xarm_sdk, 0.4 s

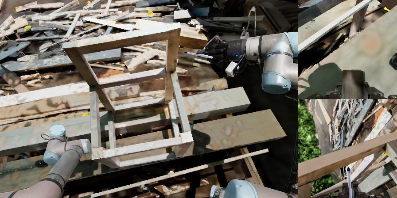R 563 -240 1378, 48 78 -40, -36 -24 -90, 8. L 430 609 785, -22 35 -91, 64 75 13, 34. Camera 9 -16 1977, 54 2 -84, -14 -98 -11
right.set_servo_cartesian([563.0, -240.0, 1378.0, -114.0, 9.9, -35.7])
right.set_gripper_position(74)
left.set_servo_cartesian([429.8, 609.3, 785.4, 171.7, -23.2, 142.7])
left.set_gripper_position(327)

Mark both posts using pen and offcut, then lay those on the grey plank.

right.set_servo_cartesian([563.2, -240.1, 1378.1, -114.0, 9.9, -35.8])
right.set_gripper_position(1)
left.set_servo_cartesian([402.6, 613.2, 746.8, 176.6, -28.4, 138.8])
left.set_gripper_position(0)
